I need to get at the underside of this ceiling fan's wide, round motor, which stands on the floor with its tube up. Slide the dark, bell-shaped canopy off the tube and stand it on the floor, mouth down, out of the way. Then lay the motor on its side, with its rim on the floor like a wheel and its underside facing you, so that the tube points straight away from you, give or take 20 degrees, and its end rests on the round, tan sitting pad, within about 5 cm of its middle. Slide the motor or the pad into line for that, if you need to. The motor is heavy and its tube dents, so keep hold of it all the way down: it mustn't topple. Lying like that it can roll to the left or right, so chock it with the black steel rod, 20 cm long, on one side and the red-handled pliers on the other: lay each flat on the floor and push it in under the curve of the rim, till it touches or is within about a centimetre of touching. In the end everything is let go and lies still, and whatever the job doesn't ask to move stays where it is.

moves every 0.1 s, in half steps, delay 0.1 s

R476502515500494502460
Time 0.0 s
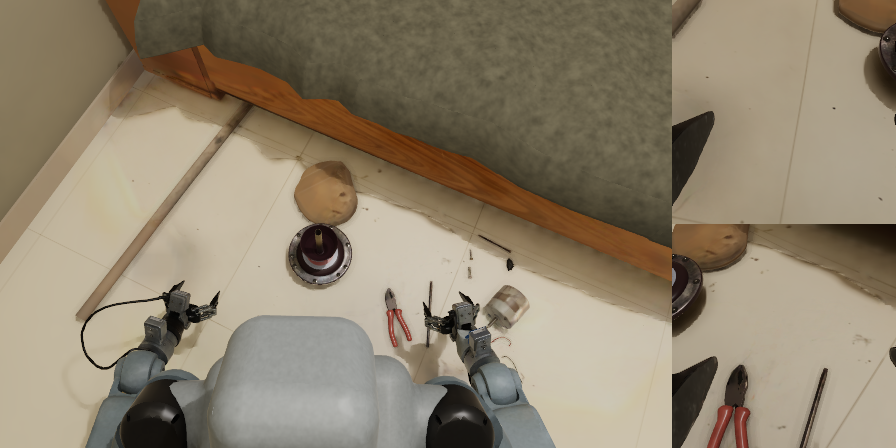C570 R567819313474560575596506529102e596725179 L410819319525559577596495472102e392734178

R452504530499490504460
R414506553497482506462
R390508568497476508481
R376504578499474510493
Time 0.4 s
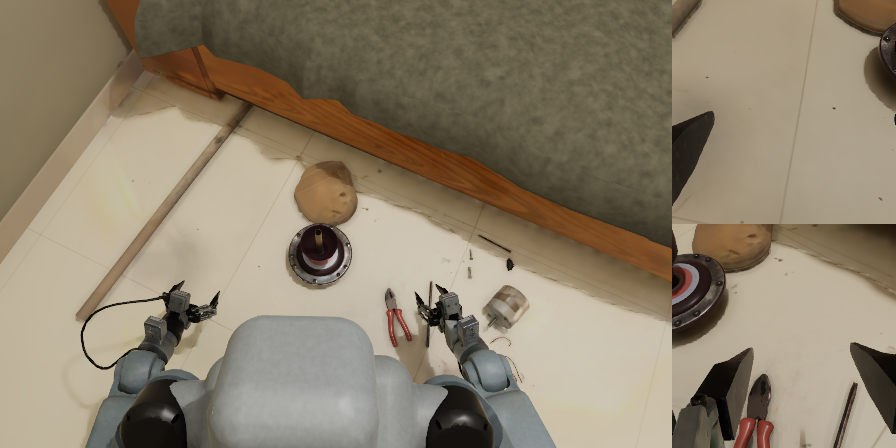C570 R555821320465561571593509537059e598731186 L410819319525559577596495472102e392734178

R378506578499474510500
R378506578499474510500
R380506580499474510500
R378508578499474510500
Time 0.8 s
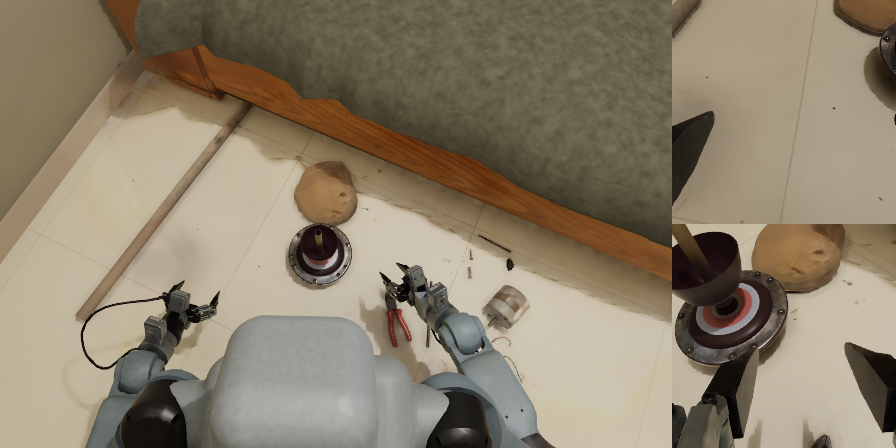C570 R530823334449559562583517553055e598747204 L410819319525559577596495472102e392734178

R380508580499476508500
R395508570497478508500
R411506560497482506500
R444508543500488502500
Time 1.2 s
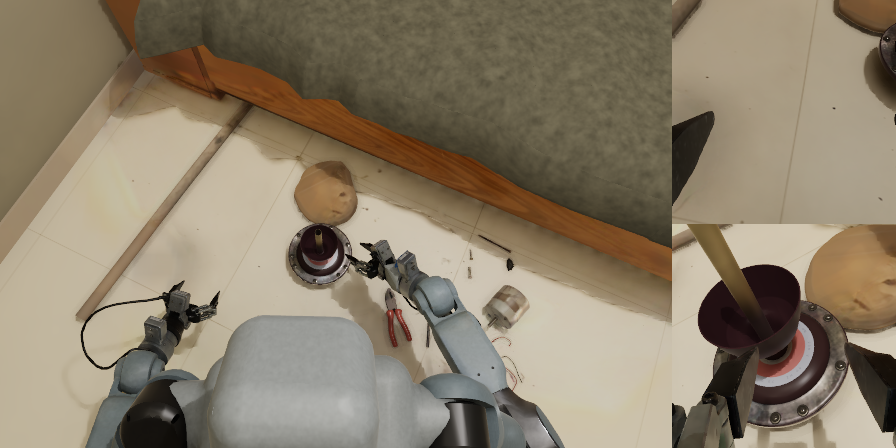C570 R507824347436557551572523565055e592760224 L410819319525559577596495472102e392734178

R460504529500490502500
R484506514e500502528
R497502508
hold
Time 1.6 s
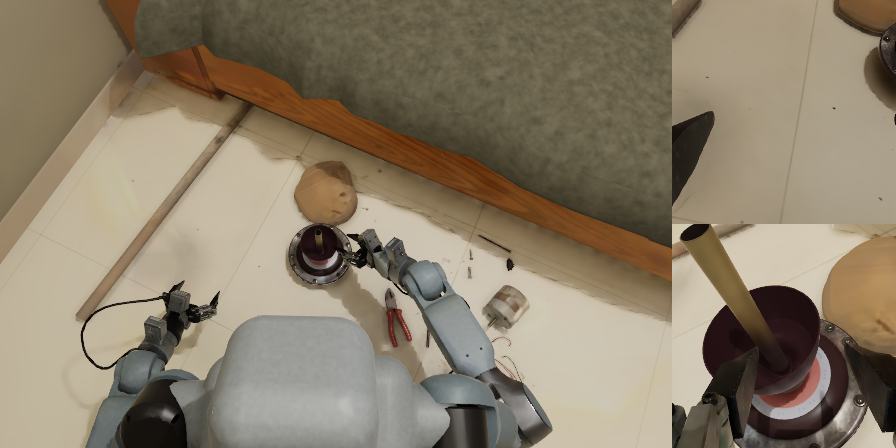C570 R500824352432556547568524569055e589764233 L410819319525559577596495472102e392734178

hold
hold
R493512523500502500479
R484526544500502500479
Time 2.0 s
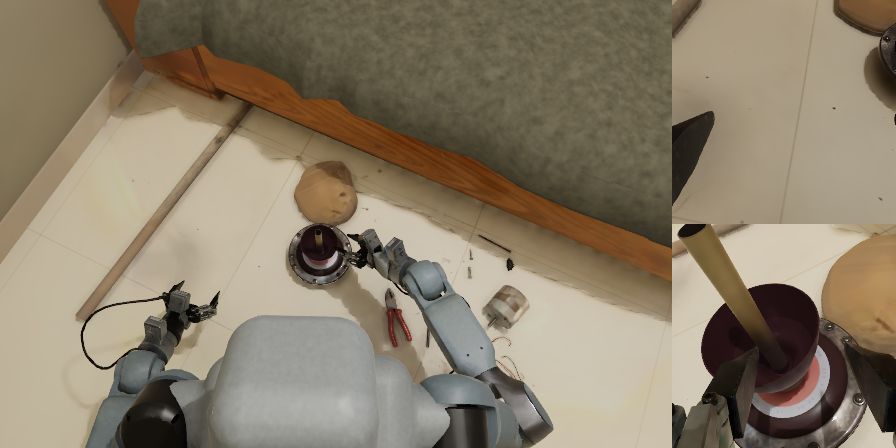C570 R500825353432556547568524569053e589764234 L410819319525559577596495472102e392734178

R469536550500500500485
R464544543
R468538530
R475530521
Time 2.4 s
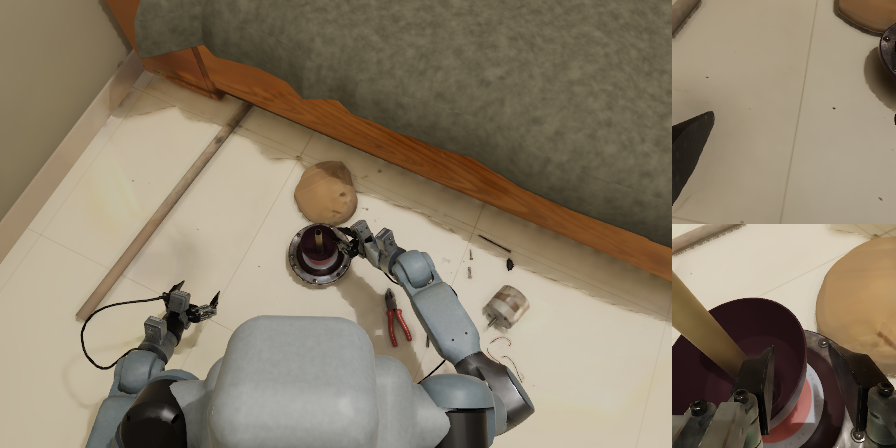C570 R494832361432556548568524569035e582768242 L410819319525559577596495472102e392734178

R486520512
R489512509
R495506503
R496502501
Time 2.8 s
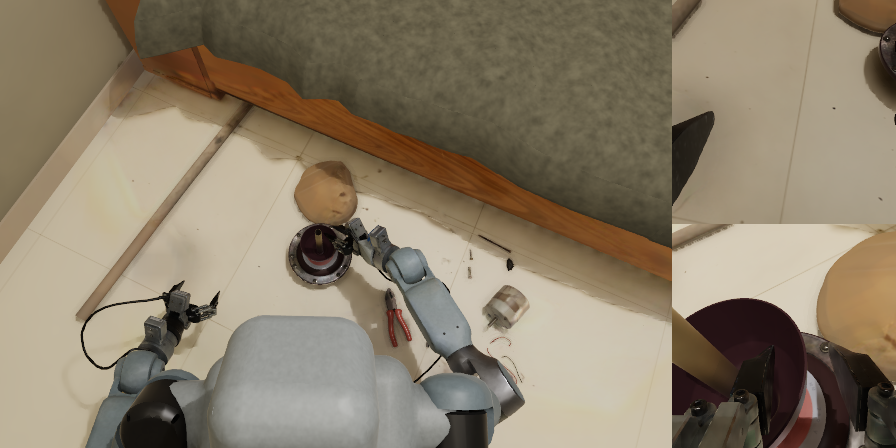C570 R491835364432556547568524569035e579769245 L410819319525559577596495472102e392734178

hold
hold
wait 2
R500500500500500500464
R500500500500500500464
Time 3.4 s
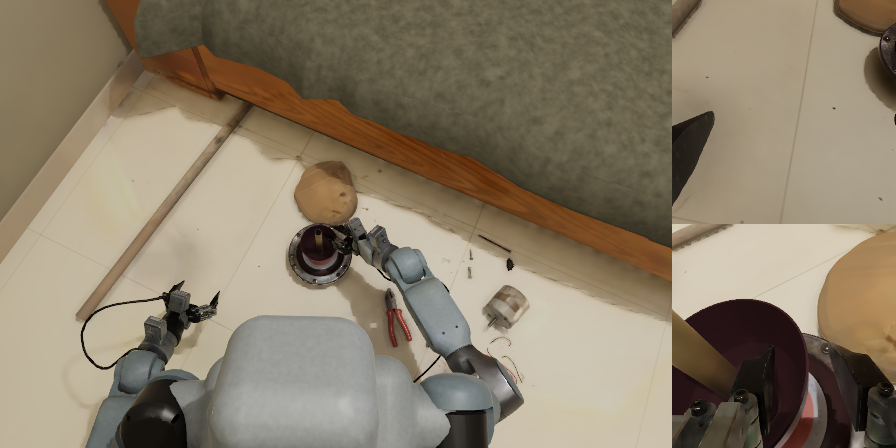C570 R491835364432556547568524569030e579770245 L410819319525559577596495472102e392734178

R500500500500500500475
R500500500500500500494
R500500500500500500494
R500500500500500500494
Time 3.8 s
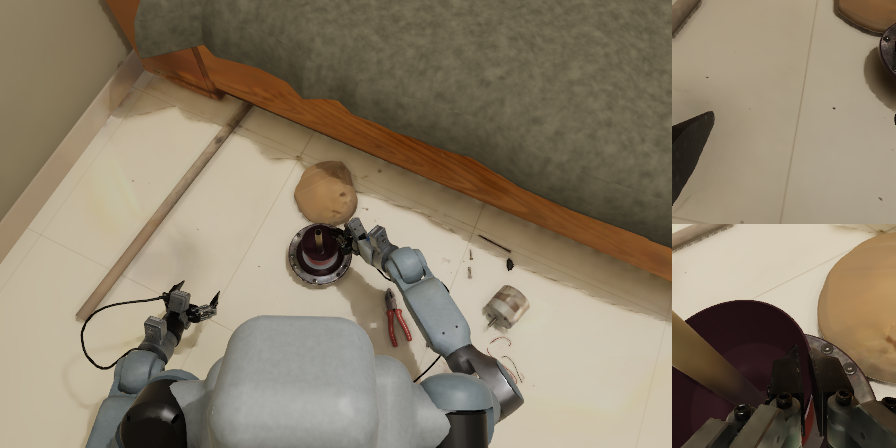C570 R491835364432556547568524569007e579770245 L410819319525559577596495472102e392734178

R500480500
R500460500
R500422502
R500400502
R497386504
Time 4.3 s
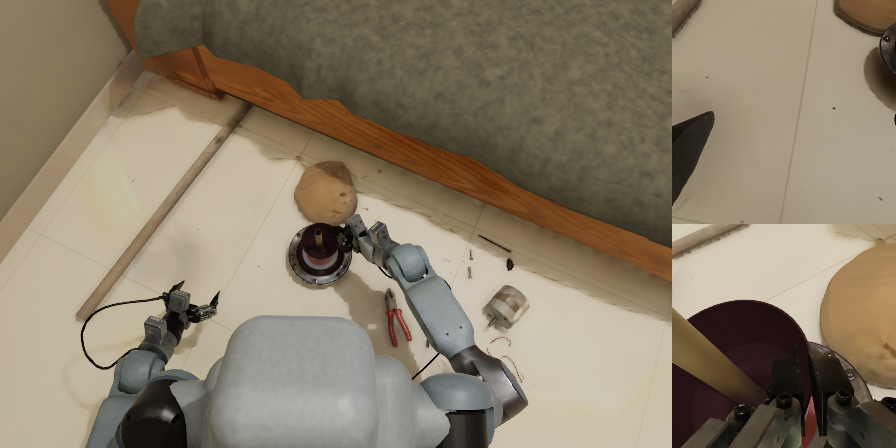C570 R491827364433557547569524569007e581768244 L410819319525559577596495472102e392734178

R498386502
R498386502e537478513
R497386504e539474522
R498388502 L511492508497498490500
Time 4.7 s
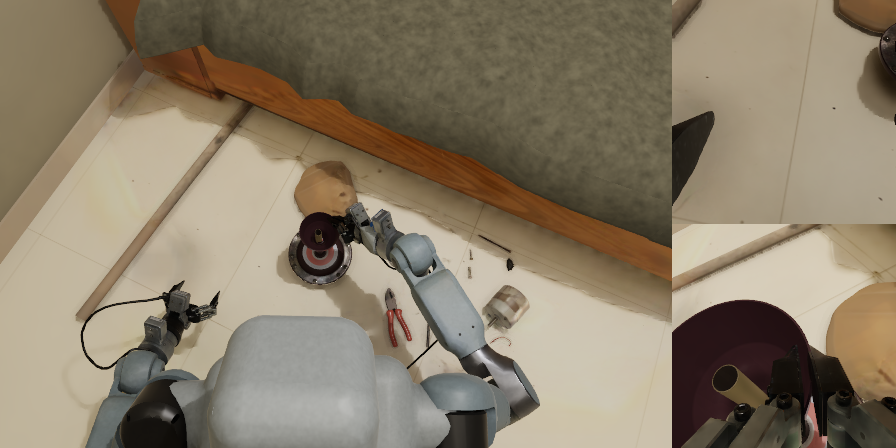C570 R491806364433557547569525568007e587765246 L410819319525559577596495472102e392735178

R496388501 L520484515493494481500
R496406501499504510494 L534468529490490468500
R490422501493510521494 L547456537488488458500
R488460500485518532494e504500484 L551450541488488454500
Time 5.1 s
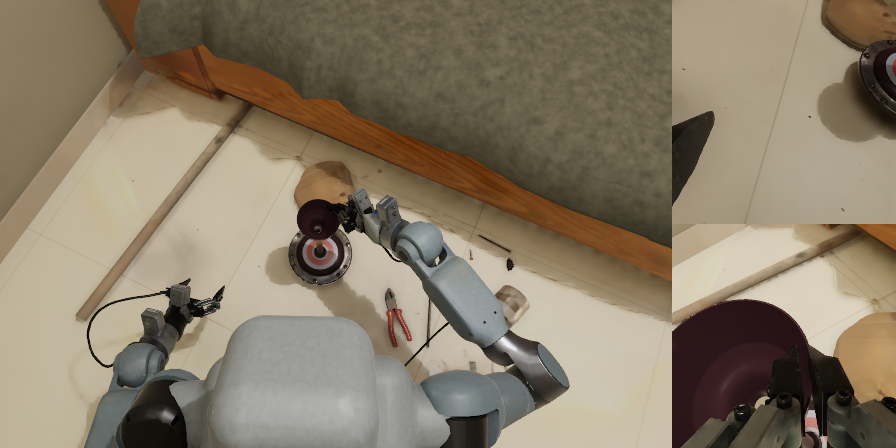C570 R491787364431554548569530566007e597757252 L415816321532559574595476479102e393738180

R492484503480524540494e498508473 L549450543488488454500
R494508501478526541494 L547452541488486454500
R494514503478526541494 L547452543486486454500e495530534
R494516503478526541494e485516464 L549454543486486454500e487524537
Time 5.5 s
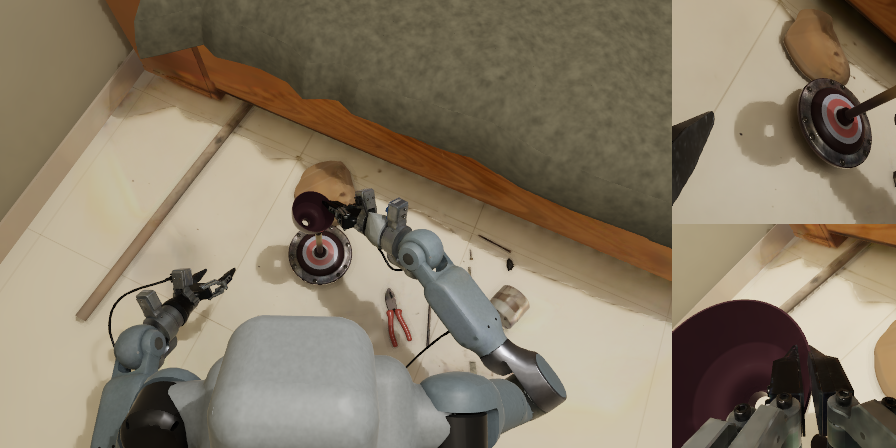C570 R488783365426540554566557549007e595759247 L426807329544554572582443492102e397746185

R495518503478526541494e488512468 L551458537486490456500
R494522501478524541494 L554458536486488454500
R490522499476524543494 L549456539486486454500e512534532
R494520503476526541494 L547454541486486454500e495524534
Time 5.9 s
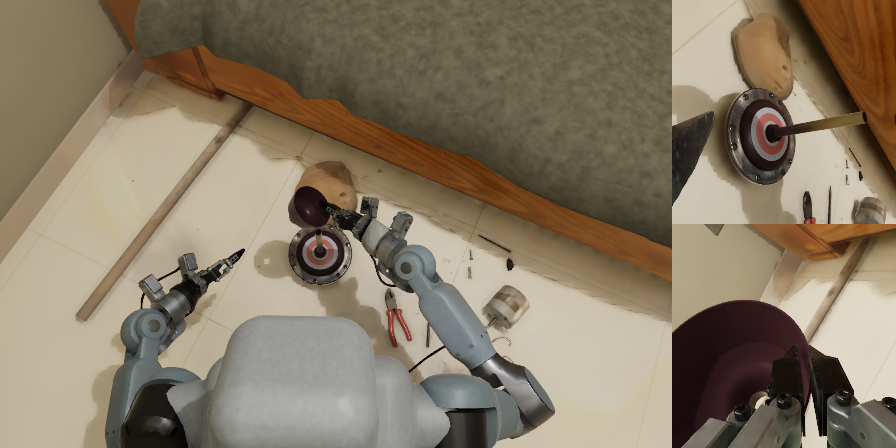C570 R487785366426526562552581527006e590763240 L436798336554544571558419507102e399753191

R495518503478526541494 L549460537486490456500
R494518503478526543494 L551460537486488456500
R495520503478526543494 L551460537486488454500e498518532
R495518503478526541494 L551456537486488454500e478508531
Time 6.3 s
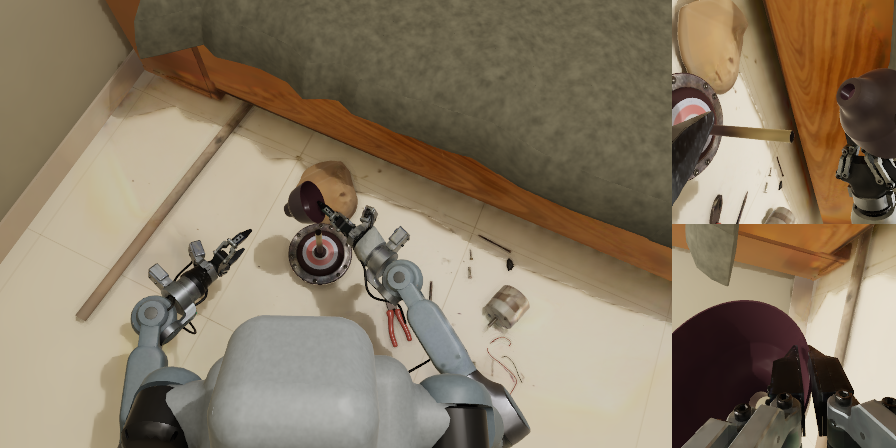C570 R486788367432515572527596506006e578770231 L446789343561532573526406520102e401759197

R495518503478526541494 L550466533484488455500
R494516501481522538494 L546466531487490460500
R496516501483520532494 L541470528488492466500e487506524
R500510502489514521494 L526478520493494477500e467494522
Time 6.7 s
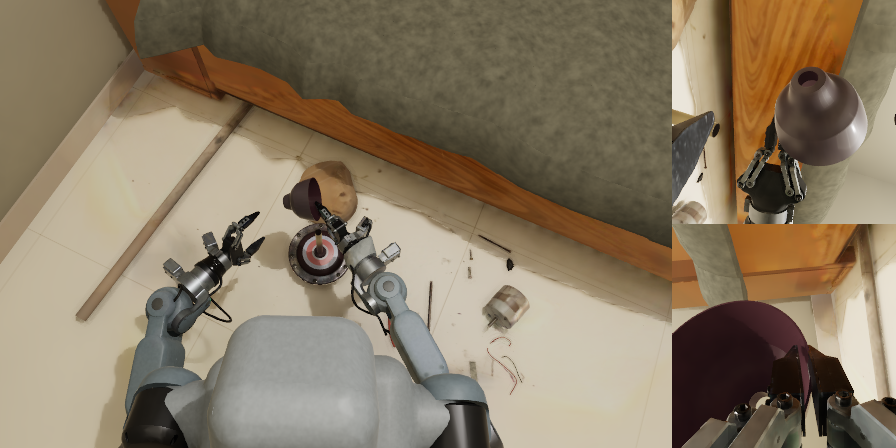C570 R484791368442508581500599490006e567773224 L456781350563521575494405531102e401762202

R500506502494508515494e498500498 L521490509496498485500
R504502503497506508494e513498506 L512496504497498492500
L504500503
R498496498 Le492498503
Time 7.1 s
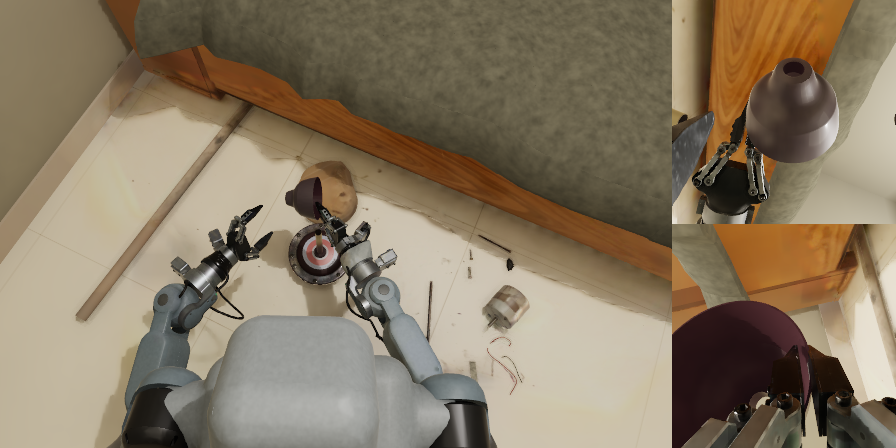C570 R484793368446507584490598485006e564774222 L459779352563517576485407533102e398762204

R500494500 Le492496503
R500496500
hold
hold
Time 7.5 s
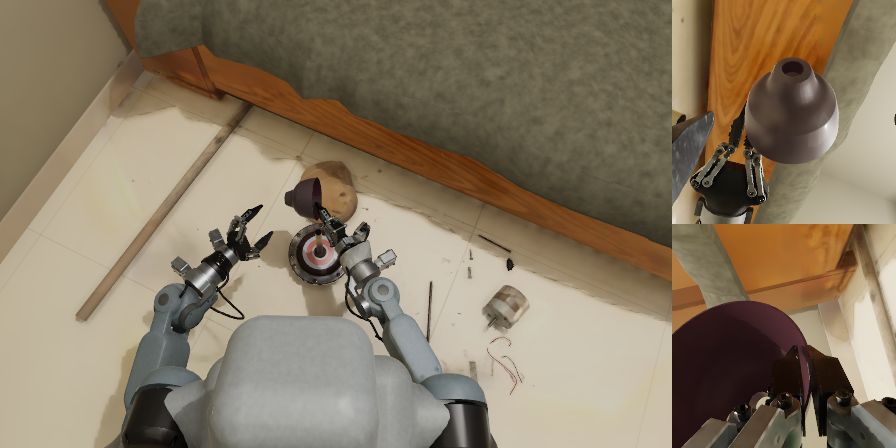C570 R484793368446507584490598485006e564774222 L459779352563517576484407533102e398762205

L516502512
L533506523500502500500
L559508542500506500500e504526557
L573512554500506498500e510534574
L572510550502506498500
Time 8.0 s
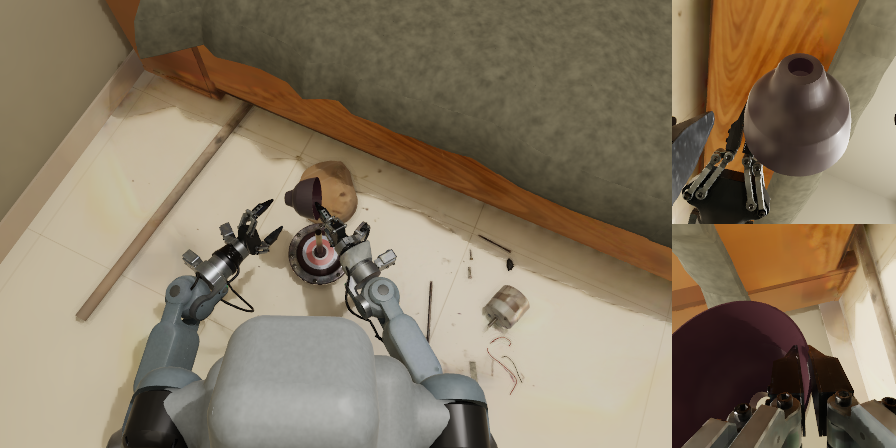C570 R484793368446507584490598485006e564774222 L467781358564517575485407534102e399765211

L559508540
L540506530
L531504522502502500500
L520504515
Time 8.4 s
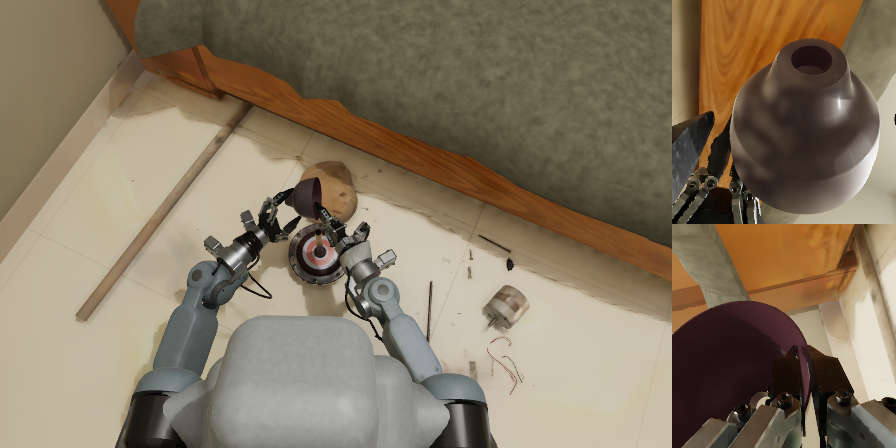C570 R484793368446507584490598486006e564774222 L478782365566516574485407534102e403770221

L513500512
L505500507e492500511
Le491498507
hold
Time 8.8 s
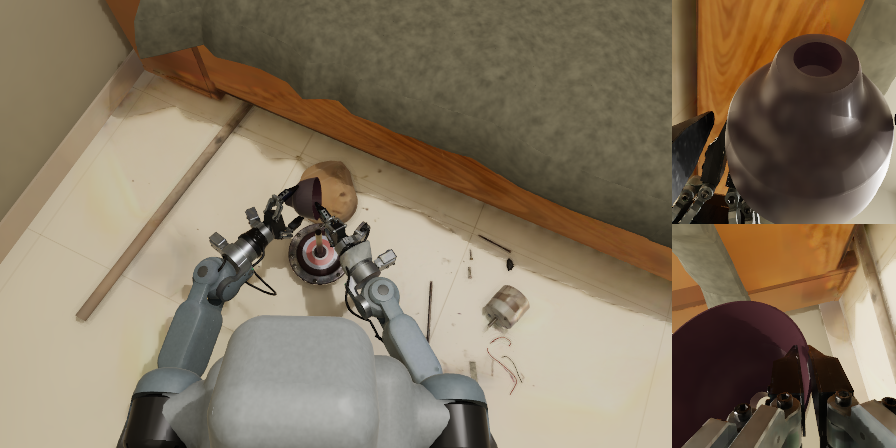C570 R484793368446507584490598486006e564774222 L480783367566515573485407533102e404771224

hold
hold
L498498500500502500463
L500500500500502500463
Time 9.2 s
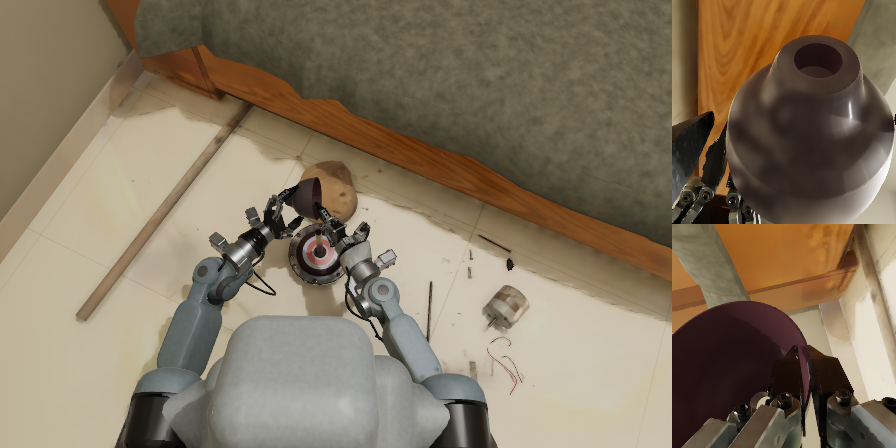C570 R484793368446507584490598485006e564774222 L480783367566515573485407533097e404771224

L500502500500500500472
L500502500500500500475
L500502500498500500475
L500502500498500500475
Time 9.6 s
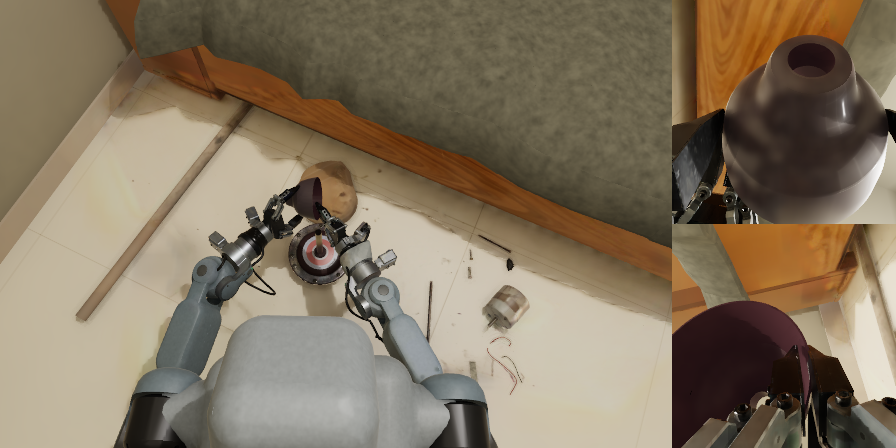C570 R485793368446507584490598485006e564774222 L480782367567515573485407533091e403771224

hold
hold
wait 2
R500498500500498500540
R500498500500498500540
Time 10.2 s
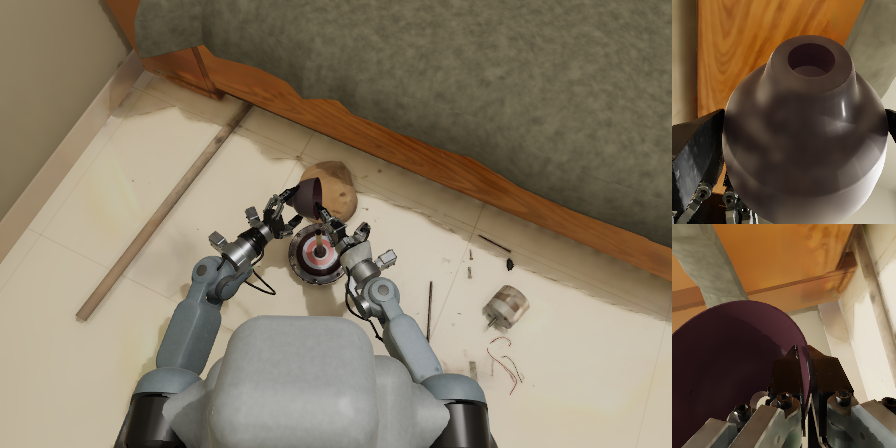C570 R484793368446507584490598485009e564774222 L480783367567516573485407534091e403771224

R504500503500500500537
R504504503500502500518
R504506503498502500506
R502506500
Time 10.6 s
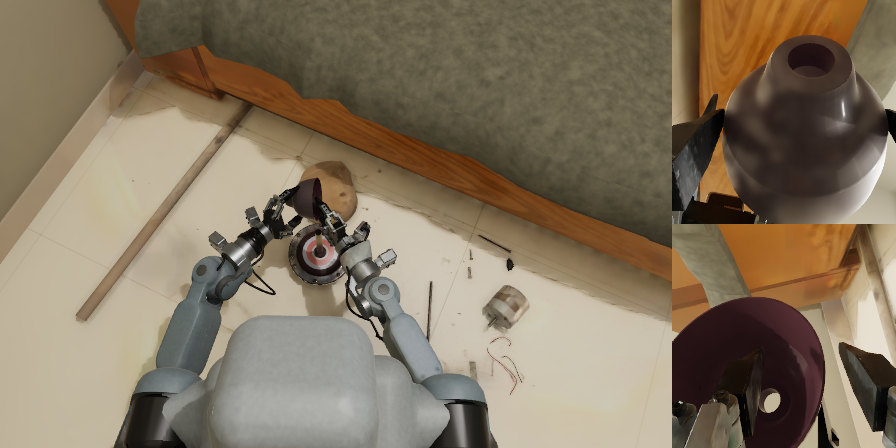C570 R484792368446506584490598486049e565774223 L480783367567516573485407534091e403771224

hold
hold
hold
R521496481
R542492461
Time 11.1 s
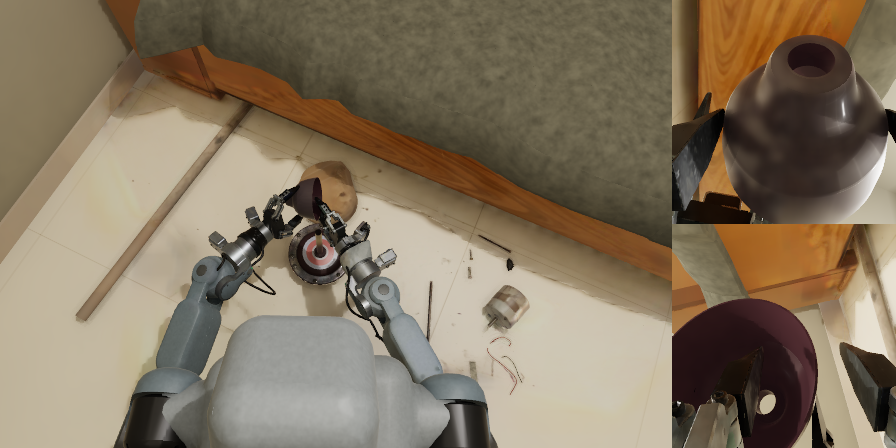C570 R485792368446507584490598485049e566773222 L480783367567516573485407534091e403771224

R548504448511494481500 L473506502502500502490
R542514443519490466500 L449512503
R524526455520488456500 L422542511509506519490
R507530467522486455500 L415564515517514535490
